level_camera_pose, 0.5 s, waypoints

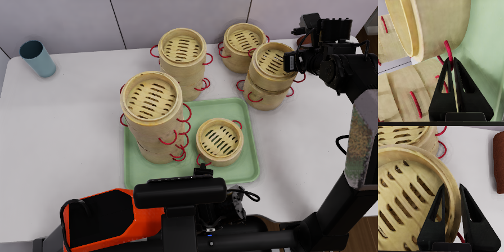R 277 676 507, -15 68 72, 98 0 21, 15. L 20 797 231, 7 50 87, -9 87 -49, 4. Camera 832, -1 91 41, 100 2 0
R569669377485568572598500521015 L505699308507550587491587451004

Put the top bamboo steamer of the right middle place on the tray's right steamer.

R546668349474562574594500533000 L505699308507550587491587451000
